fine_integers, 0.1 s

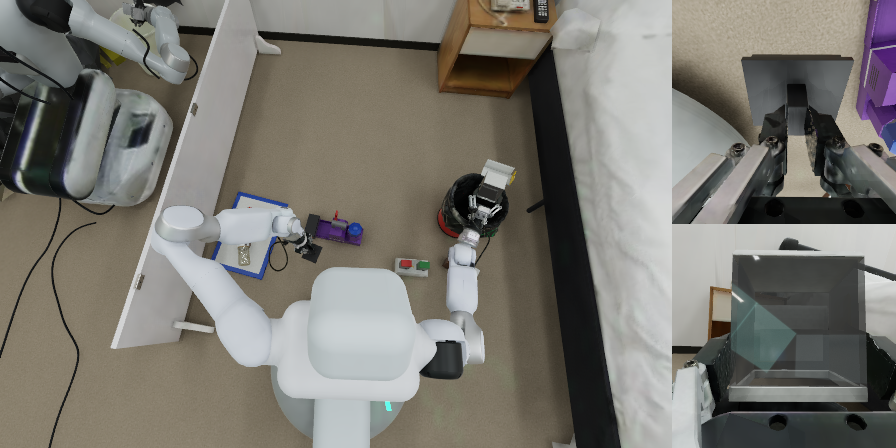R 588 -557 376, 89 -37 26, -41 -90 12, 76. L 344 141 198, -11 -29 -95, 94 -35 0, 14. Camera 29 30 1491, 32 1 -95, 5 -100 0
58831,-55728,37601,16804,-2238,21416,7599,34387,14129,19793,24147,16824,-3824,1402

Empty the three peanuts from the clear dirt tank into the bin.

59535,-54883,36750,17082,-303,19333,3558,34392,14136,19784,24133,16839,-3825,0
